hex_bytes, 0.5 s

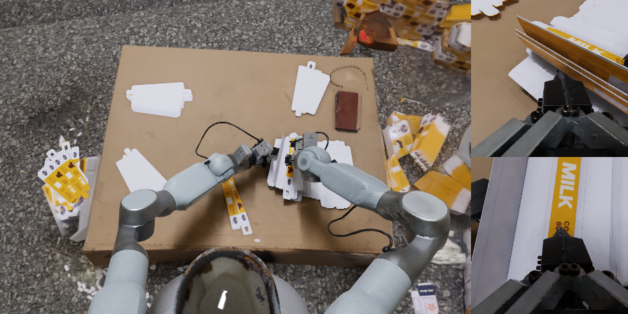R 228 1340 495, -7 93 37, 99 10 -4, 0. L 191 1354 542, 77 48 43, 48 0 -88, 0. Camera 1389, 1 94 35, 100 -1 0

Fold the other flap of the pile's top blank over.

7D27357856F27FD78F77988678C54C80A7FC7FBFFF
